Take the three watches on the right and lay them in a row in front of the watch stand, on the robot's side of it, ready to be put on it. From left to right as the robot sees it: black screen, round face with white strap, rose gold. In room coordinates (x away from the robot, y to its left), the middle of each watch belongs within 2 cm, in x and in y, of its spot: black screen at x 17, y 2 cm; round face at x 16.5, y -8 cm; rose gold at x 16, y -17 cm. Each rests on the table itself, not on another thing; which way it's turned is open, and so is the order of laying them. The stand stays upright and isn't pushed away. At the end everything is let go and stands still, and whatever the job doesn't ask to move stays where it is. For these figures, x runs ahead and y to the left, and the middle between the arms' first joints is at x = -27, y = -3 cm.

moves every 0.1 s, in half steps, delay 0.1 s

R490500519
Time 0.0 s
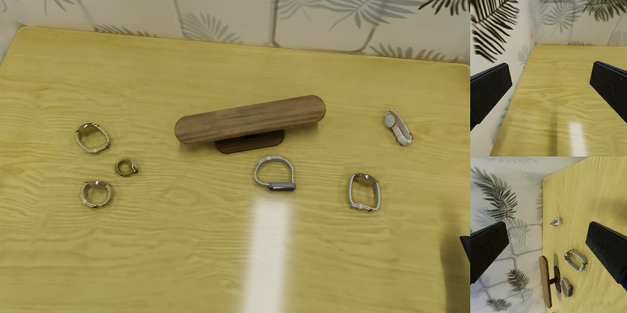C567 R579611272507539592498592461087e532594144 L382607293508536593600499492086e369593150

R482498536498498496500 L502502496
R453502551493488489500 L502504496
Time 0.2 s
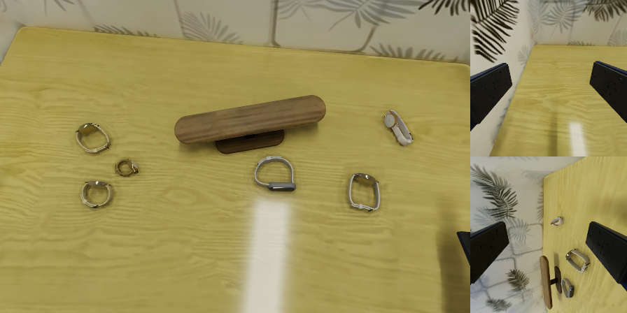C567 R577611275507539592498592461087e531595147 L382607293508536593600499492086e369593150

R432508559488482481500
R427512550479470472500
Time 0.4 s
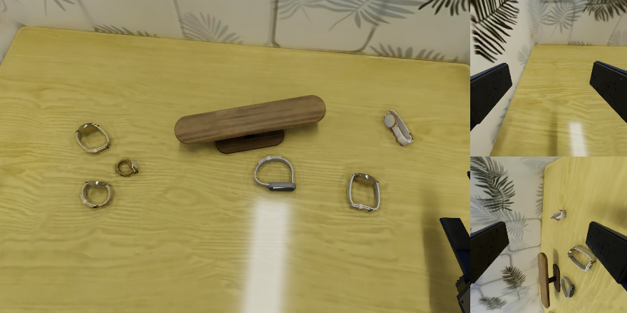C567 R571611281504542591505591458087e529596153 L382607293508536593600499492086e369593150

R425514538474458466500
R432516527472456463500
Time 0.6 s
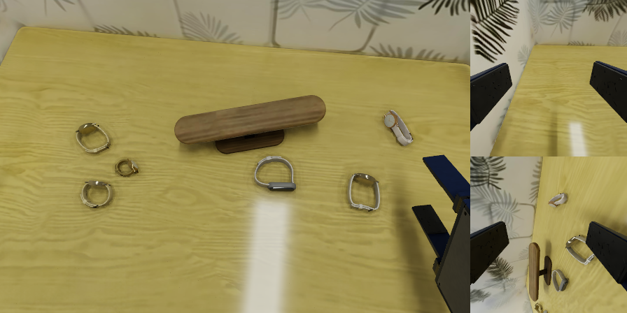C567 R561614286496550587519585452087e528598161 L382607293508536593600499492086e369593150

R436514523472456461500
R438514518472454461500
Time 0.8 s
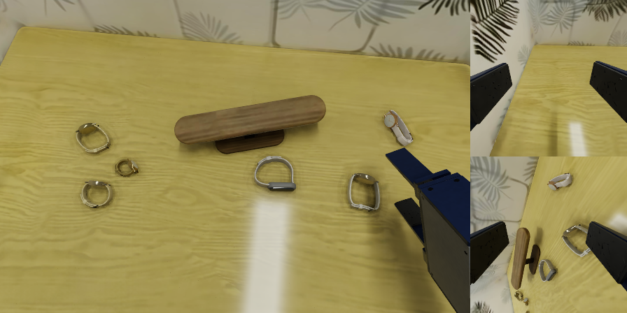C567 R554616288489560579539576448087e532600170 L382607293508536593600499492086e369593150

R439512516474456462500
R439516514472456461500
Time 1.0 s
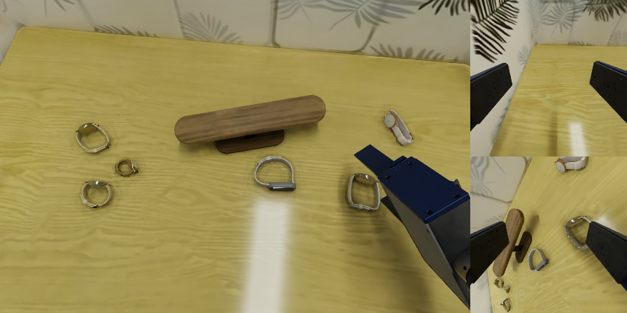C567 R546617290485569570558564449087e534601180 L382607293508536593600499492086e369593150

R437514514472454463500
R435516515472454463500
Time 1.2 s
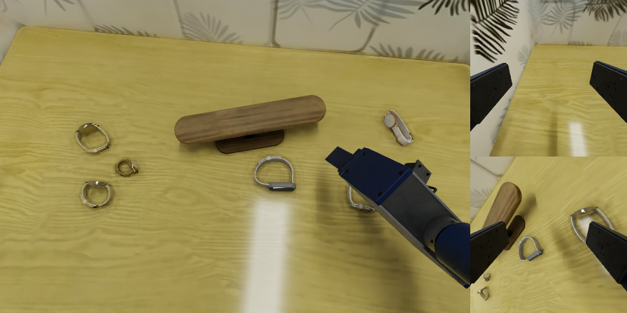C567 R538619291484579559575549455087e536600190 L382607293508536593600499492086e369593150

R434516519472456463500
R431518517474456462500
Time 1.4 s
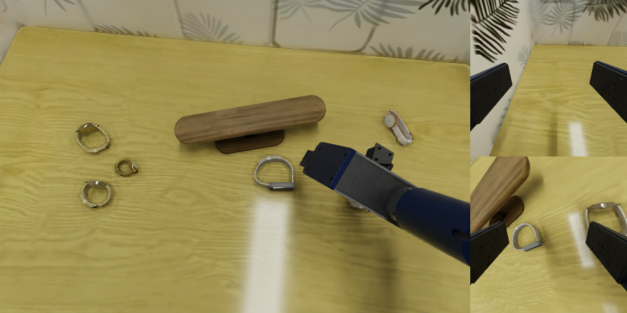C567 R531622293486587547588533465087e538597200 L382607293508536593600499492086e369593150

R429520517474458464500
R433522517479464472500
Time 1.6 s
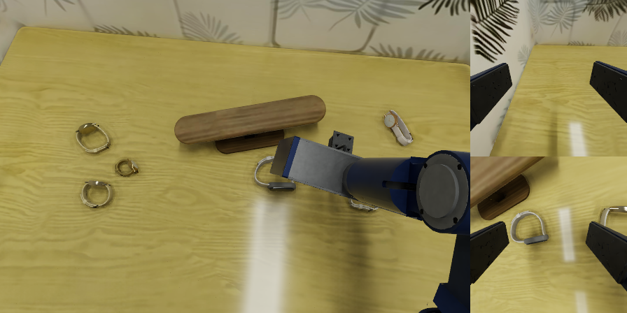C567 R523624294492593536596517478087e537593208 L382607293508536593600499492086e369593150

R442520518484472478500
R461516516490482485500
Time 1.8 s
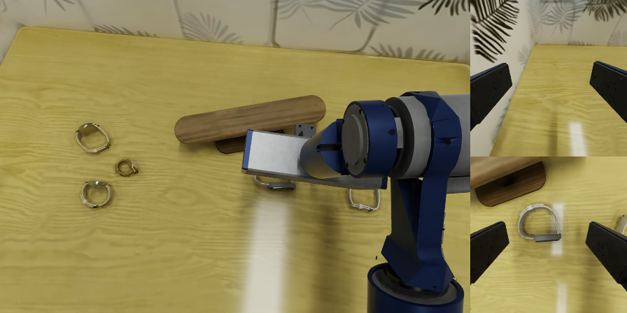C567 R516627296497596528599506489087e535588215 L382607293508536593600499492086e369593150

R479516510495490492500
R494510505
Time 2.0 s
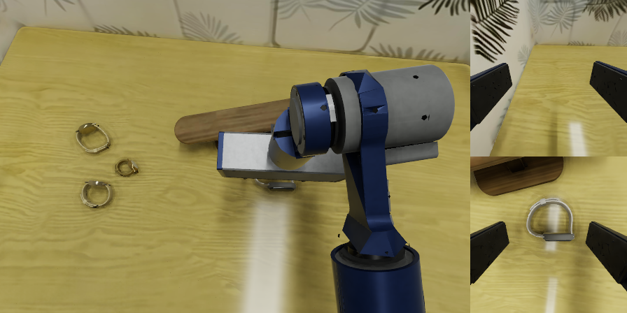C567 R512629296500597524600502495087e533586218 L382607293508536593600499492086e369593150

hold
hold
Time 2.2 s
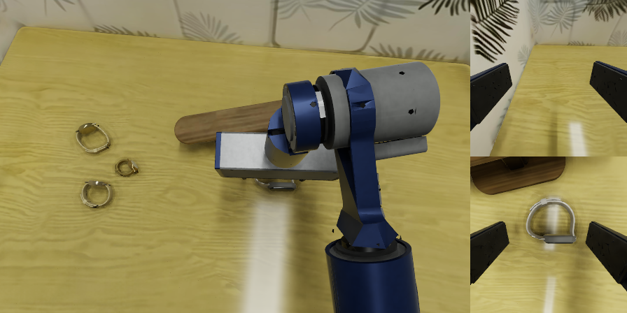C567 R511630296500597523600501495087e533585219 L382607293508536593600499492086e369593150

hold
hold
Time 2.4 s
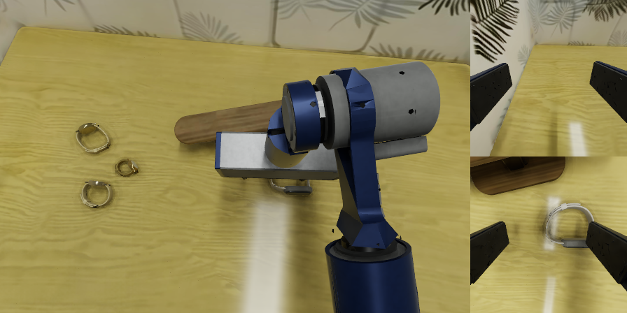C567 R511630296501597523600501496087e533585219 L382607293508536593600499492086e369593150

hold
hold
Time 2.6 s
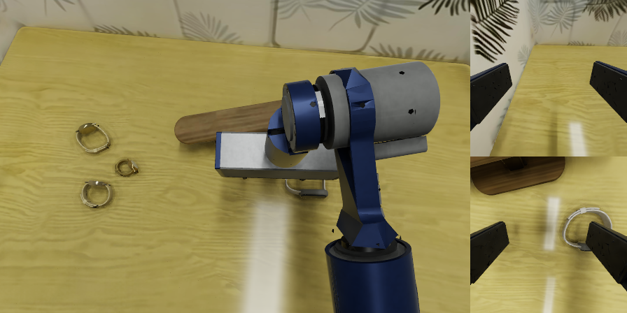C567 R511630297501597523600500496087e533585219 L382607293508536593600499492086e369593150

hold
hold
